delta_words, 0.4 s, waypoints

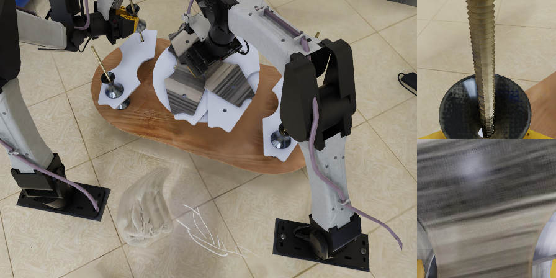R -2 617 505, -19 95 24, 77 0 63, 76. L -219 608 649, 75 33 57, 60 1 -80, 20. Camera 875, -1 91 41, 100 1 0

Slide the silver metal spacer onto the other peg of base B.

R right 1 down 2 near 1 tipaway 0 open 1 L right 1 down 31 tipnear 1 close 5
